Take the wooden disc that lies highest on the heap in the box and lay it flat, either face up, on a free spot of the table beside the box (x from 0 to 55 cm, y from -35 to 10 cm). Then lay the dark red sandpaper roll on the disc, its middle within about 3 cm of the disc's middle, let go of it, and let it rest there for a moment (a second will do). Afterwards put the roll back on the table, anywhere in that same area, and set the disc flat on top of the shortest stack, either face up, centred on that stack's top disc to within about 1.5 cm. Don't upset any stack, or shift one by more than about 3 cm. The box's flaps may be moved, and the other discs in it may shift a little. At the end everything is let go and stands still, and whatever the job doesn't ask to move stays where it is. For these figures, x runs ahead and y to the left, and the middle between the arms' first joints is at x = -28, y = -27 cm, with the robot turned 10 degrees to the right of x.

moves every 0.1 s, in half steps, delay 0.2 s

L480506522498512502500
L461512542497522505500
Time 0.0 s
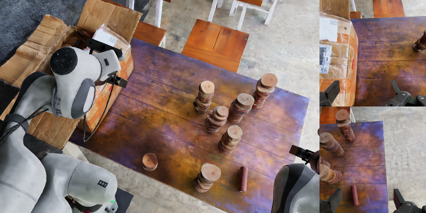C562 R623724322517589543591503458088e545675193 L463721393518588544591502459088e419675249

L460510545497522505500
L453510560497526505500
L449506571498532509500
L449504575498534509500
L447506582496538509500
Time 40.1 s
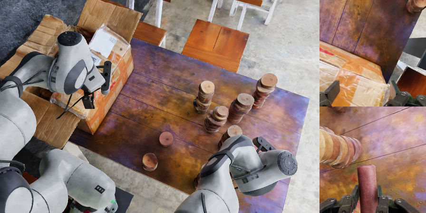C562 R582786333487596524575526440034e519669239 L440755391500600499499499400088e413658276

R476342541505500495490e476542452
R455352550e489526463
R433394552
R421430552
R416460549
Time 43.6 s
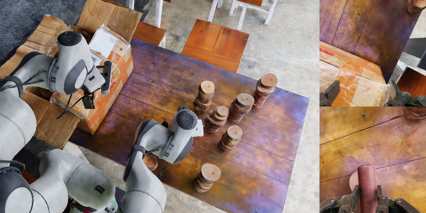C562 R519801369493597522577519439034e501692246 L440755391500600499499499400088e413658276

R470508543514498508490
R471498540514498508490
R471494540514498508490
R471490540513496506490
R471490540514496508490
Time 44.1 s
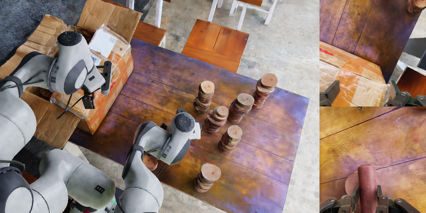C562 R517809370492597521576519437034e499695249 L440755391500600499499499400088e413658276

R469492539514496508490
R470498536514496508490
R472502534513496506490
R472502534511496506490
R474502532511496506490
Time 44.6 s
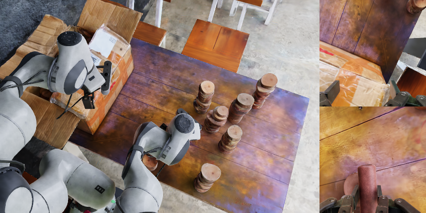C562 R517810370492597522575520437034e499696250 L440755391500600499499499400088e413658276

R474502532511496506490
R474502532511496506490
R474502532509496506490
R473502530509496504490
R473502530509496504490
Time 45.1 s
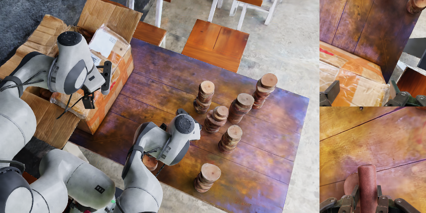C562 R517810371492597523575521438033e499696250 L440755391500600499499499400088e413658276

R473502530509496504490
R470490534509496504490
R467480537509496504490
R467480537509496504490
R468480537509496504490
R470480534509496504490
R472480532509496504490
R471480530509496506490
R471480530509496506490
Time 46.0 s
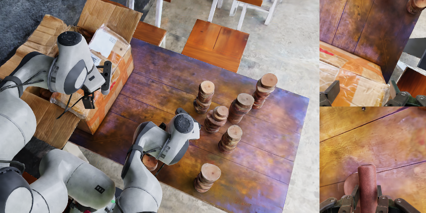C562 R516810372492597523576521438033e499696250 L440754391500600499499499400088e413658276

R475480527507496505490
R482484522507498505490
R491488514505498503490
R497494507
hold
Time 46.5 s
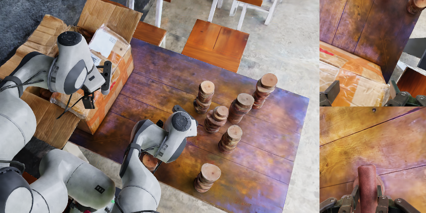C562 R513808375490596526576524440033e499697251 L440754391500600499499499400088e413658276

hold
R501498496
R501498496
R501498496
R501498496
R501498496
R501498496
R501498496
R501498496
R499498496
R499498496
R497498496
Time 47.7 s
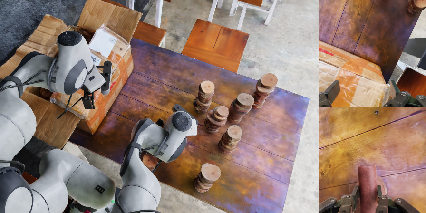C562 R513808376490596527576525440033e499697251 L440754391500600499499499400088e413658276

R497498496
R497498496
R494500499
R488502500
R486506503
R484510503
R484514503
R485516505
R487514507
R489510508
R492508510
R492506510
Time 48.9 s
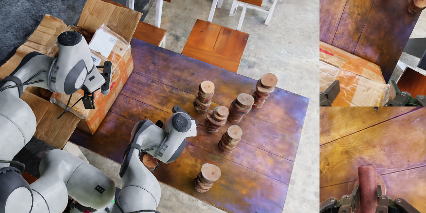C562 R512809375489596526576525440033e499697251 L440754391500600499499499400088e413658276

R494506509
R498506509
R502506508
R503504507
R503502506
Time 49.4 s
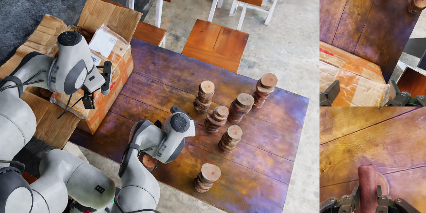C562 R511809376489596526577525441033e499697251 L440754391500600499499499400088e413658276

hold
hold
hold
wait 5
R502500498500502500540
R502498498500502500540
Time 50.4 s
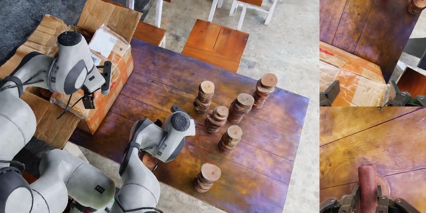C562 R511810377489596526576525440033e499697253 L440754391500600499499499400088e413658276

R502498498500502500540
R502498498500502500531
R499484496498500498519
R497470496495498497507
R497462493484494493500
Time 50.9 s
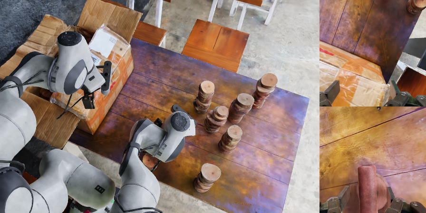C562 R511810377489596527576525440071e499697252 L440754391500600499499499400088e413658276

R498462490473490487500
R498464490464486485500
R499466494462486483500
R504474499466488484500
R507478505471490487500
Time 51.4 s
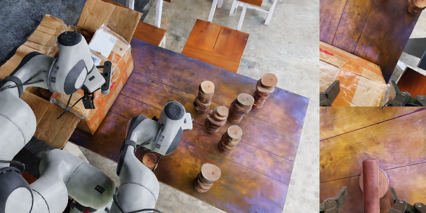C562 R509804374494599515580514442074e499696253 L440754391500600499499499400088e413658276

R511484506480492492500
R513488506489496494500
R515492505493498495500
R515494503495498495500
R515492503495498497500
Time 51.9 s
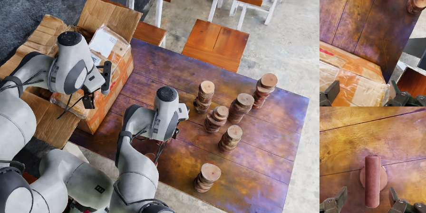C562 R508802374498600502583502444074e500696259 L440754391500600499499499400088e413658276

R513492504
R509492504
R505492505
R502494502
R498494498
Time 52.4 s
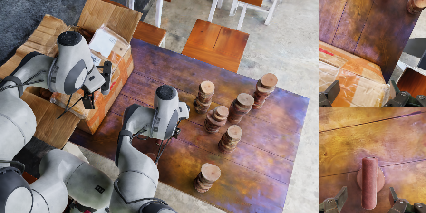C562 R510802374501600500584500445074e500696260 L440754391500600499499499400088e413658276

R495496497
R495496495
R495496495
R495496495
R497496494
R497496494
R497498494
R497498494
R499500496
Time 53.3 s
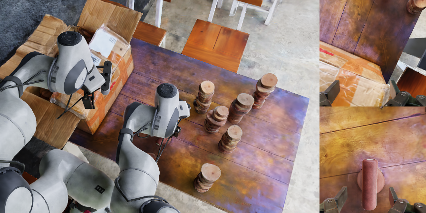C562 R510801375501600500584499445074e500696261 L440754391500600499499499400088e413658276

R501502496
R503502495
R503504495
R503504495
hold
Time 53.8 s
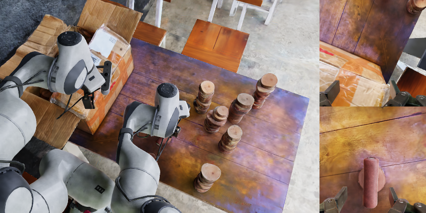C562 R510801375500600500584500445074e501695261 L440754391500600499499499400088e413658276

hold
hold
hold
R501500504
R501500504
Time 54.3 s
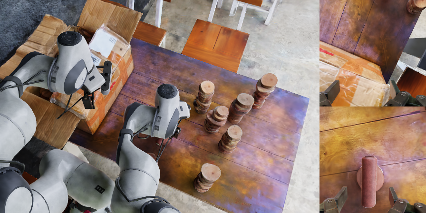C562 R510801374500600499584500445074e501694260 L440754391500600499499499400088e413658276

R501500504e514476509
R501500504e528452519
Re544430528
R492498500e558414538
R490494502497504507500e568410544
R493492503497502507500e574412547
R494492503e576420546
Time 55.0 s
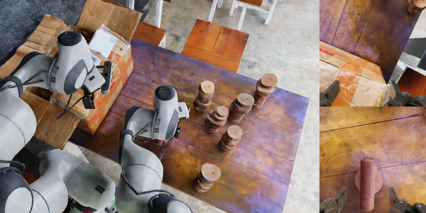C562 R511802374503600501584498446074e505688263 L440754391500600499499499400088e413658276

Re574430543
R500504498e571442539
R499508496e567452538
R502512498e567460540
R502510502e569464541
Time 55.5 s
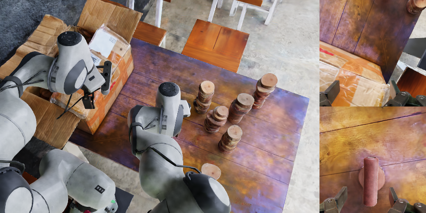C562 R510800375498600499584501445074e520673272 L440754391500600499499499400088e413658276

R503504504e576464544
R503498506e585466547
R503494506e590466545
R501490504e594468545
R498492502
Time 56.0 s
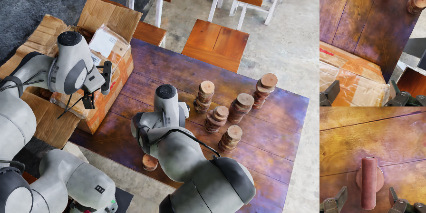C562 R510802374501600499584498446074e532667279 L440754391500600499499499400088e413658276

R498494500
hold
R495508497
R494512499
R498510502
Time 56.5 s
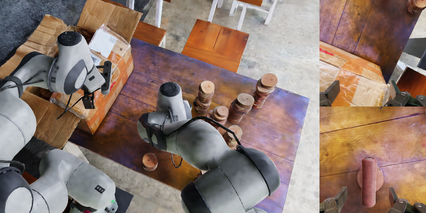C562 R510800375499600499584501445074e543663284 L440754391500600499499499400088e413658276

R503506507
R508504509
R506504509
R502504508
R497504505
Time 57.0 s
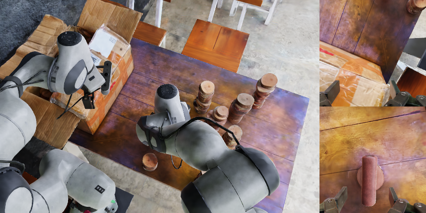C562 R510800374500600500584500445074e543663284 L440754391500600499499499400088e413658276

R495504505
R495504505
R497502505
R499500504
hold
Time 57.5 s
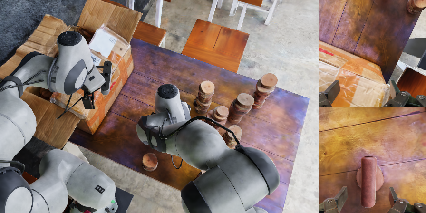C562 R510801374500600499584500445074e543663284 L440754391500600499499499400088e413658276

hold
hold
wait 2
R502520498500504500492
R502540498500506500492
R502558498500508500492
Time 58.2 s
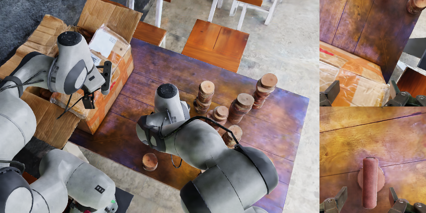C562 R510801375500600500584500445074e542664285 L440754391500600499499499400088e413658276

R500566498500510502500e451534512
R495554497500508502500e450532506
R494534499
R493512503
R491498504
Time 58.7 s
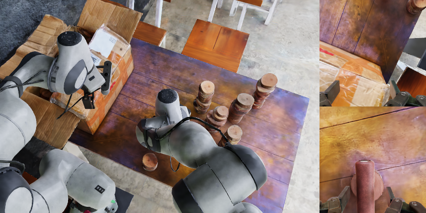C562 R511810374501600499581498442066e538667287 L440754391500600499499499400088e413658276

R494494503
R498494502
hold
R499500496500500502460
R499502494498500502460
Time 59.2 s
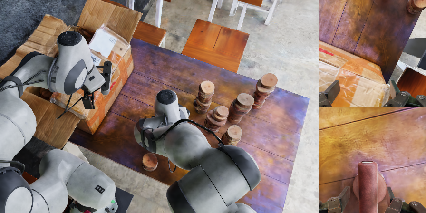C562 R510811375501600500581499442066e535669286 L440754391500600499499499400088e413658276

R499502494500500500460
R501502496500500500460
R501502496500500500467
R503502495500500500468
R503502495500500500468
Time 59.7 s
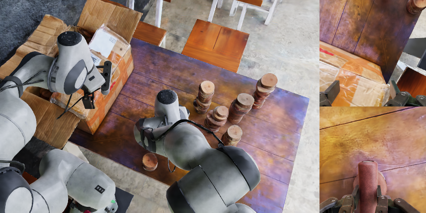C562 R510810375500600500581500442032e535668286 L440754391500600499499499400088e413658276

R503502495
R503502495
R503502495
R503502495
R503490495
R503480495
R503462495
R503446495e504478467
R501448494e504478469
R498458488
R495472485
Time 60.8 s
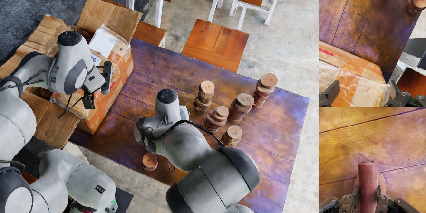C562 R510808376501600501581500442032e535668285 L440754391500600499499499400088e413658276

R499482486
R502486487494502503490
R502486489
R498486492
R497488494
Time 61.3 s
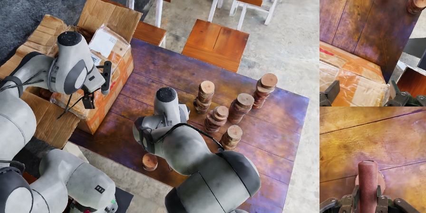C562 R510805375501600501581500442032e534667283 L440754391500600499499499400088e413658276

R497492496
hold
hold
R502504502
R502504502
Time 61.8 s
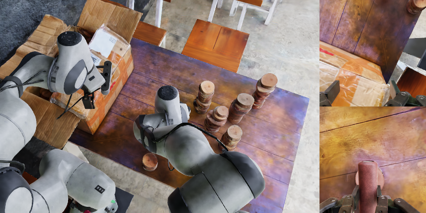C562 R510803374500600500581500442032e536666282 L440754391500600499499499400088e413658276

R501504504
R501502504
R501502504
R501502504
R501502504
R501502504
R501502504
R499502504
R498502502
R498502502
R498502502
R498502502
R497504525
R493506548
R491508577
R490512596
R488518606e454572558
R487522609e453582560
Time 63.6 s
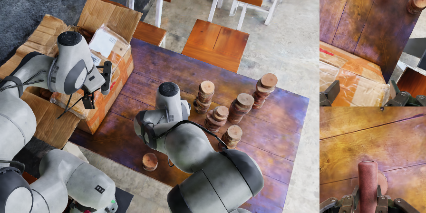C562 R510802380499600501581501442032e535668284 L440754391500600499499499400088e413658276

R485524611
R487522611
R491518587
R492526573
R491534557
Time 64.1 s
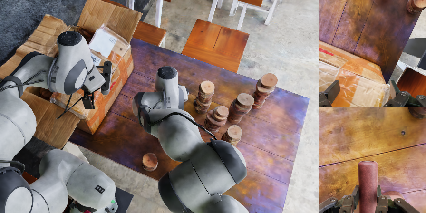C562 R508804397499600500581501441032e530678294 L440754391500600499499499400088e413658276

R489538549e476564533
R491532536e476556523
R495528527
R498524521
R499514515
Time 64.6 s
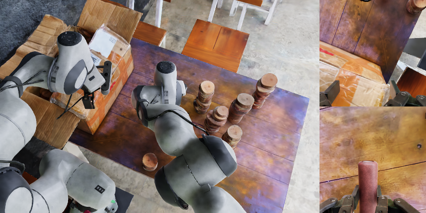C562 R507810405498600500581501442032e528687300 L440754391500600499499499400088e413658276

R500510510
R502510510
R502510510
R502514512
R500516512e482526501
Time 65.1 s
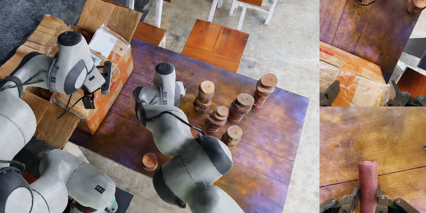C562 R507814406499600499581500442032e526691301 L440754391500600499499499400088e413658276

R501518514e480528502
R501514514
R501514514503498495490
R501516514503498493490
R501516514503498493490
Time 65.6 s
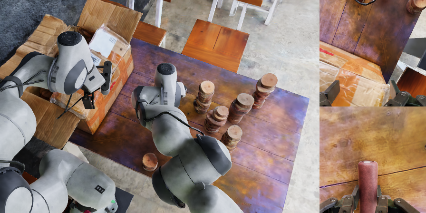C562 R507815406497600498581501441032e526692302 L440754391500600499499499400088e413658276

R501514514503498493490
R501514514503498493490
R501514514503500495490
R501514514503500495490
R501506514503500495534
R501500514503498495534
R501500514503498495534
R503500514503500493525
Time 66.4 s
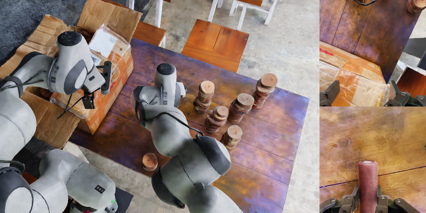C562 R507815406498600498581501441036e525692301 L440754391500600499499499400088e413658276

R502480512503500495513
R504460509
R505438485
R505420454
R507432421499502496522
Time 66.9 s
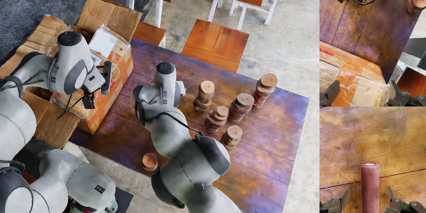C562 R507814407498600500582501442066e525691301 L440754391500600499499499400088e413658276

R513452391497502496522
R520474382497502496520
R526488383499502496508
R528494393
R528492405
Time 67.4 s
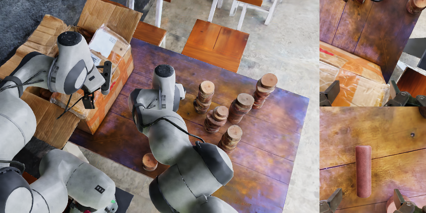C562 R506806397498600500582501442088e524683292 L440754391500600499499499400088e413658276

R525490418
R521486441
R521484449
R518484458
R519486460
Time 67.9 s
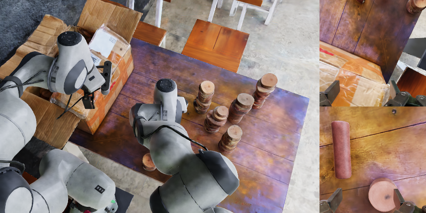C562 R508808384499600499581501442088e525675285 L440754391500600499499499400088e413658276

R517488462
R515488462
R515488464
R515488464
R514486469
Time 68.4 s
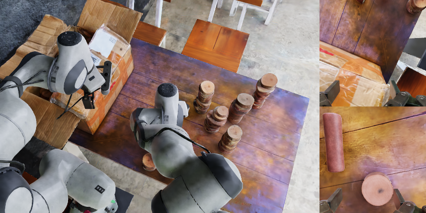C562 R509808379498600499581501442088e526673282 L440754391500600499499499400088e413658276

R513486473
R512486479
R513486483
R513486485
R514486487
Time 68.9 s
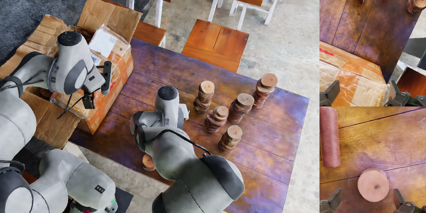C562 R509808376498600499581501442088e527671281 L440754391500600499499499400088e413658276

R509488486
R504490489
R501494494
hold
hold
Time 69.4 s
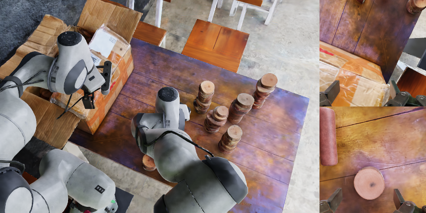C562 R510806375500600500582500442088e528670279 L440754391500600499499499400088e413658276

R503504504
R501504504
R501504504
R501504504
R501504504
R501504504
R501504504
R501504504
R501504504
R501504504
R501504504
R501504504
R501504504
R501502504
R499502504
R499500504
R497500505
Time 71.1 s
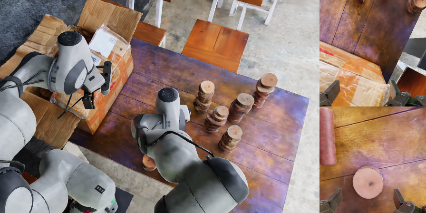C562 R511806374500600500581500442088e528669279 L440754391500600499499499400088e413658276

R497498505
R498500502
hold
hold
hold
hold
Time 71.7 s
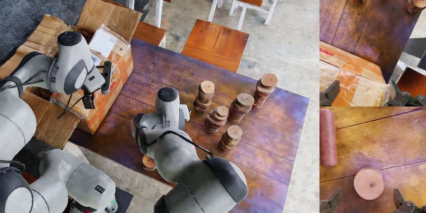C562 R511806375500600500581500442088e527670279 L440754391500600499499499400088e413658276

hold
R498514498
R498528498
R498544500
R496558503
R495558507
R494556509
R494536509
R494518509
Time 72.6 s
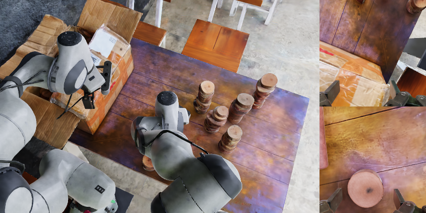C562 R511814374502600499581498441088e525673282 L440754391500600499499499400088e413658276

R491504508503498506500
R489496506503498506500
R489494504503498506500
R492496502
R496496499501498504460
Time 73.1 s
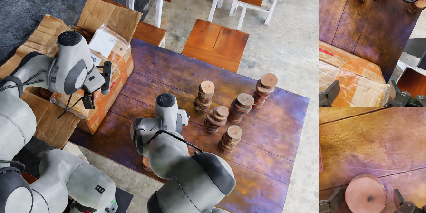C562 R511818375502600499581498441088e523676284 L440754391500600499499499400088e413658276

R498498498500498502460
R499498496500500502460
R501498496500500500460
R501498496500500500460
R501498496500500500460
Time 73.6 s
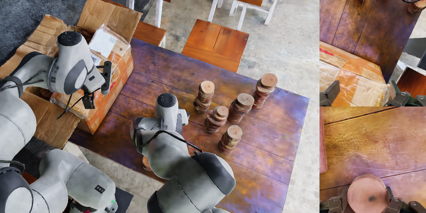C562 R510817376500600500581500442064e523676284 L440754391500600499499499400088e413658276

R501498496500500500460
R501498496
R501498496
R501498496
R501498496
R501482496
R501466496
R501434496
R503404495
R504390491
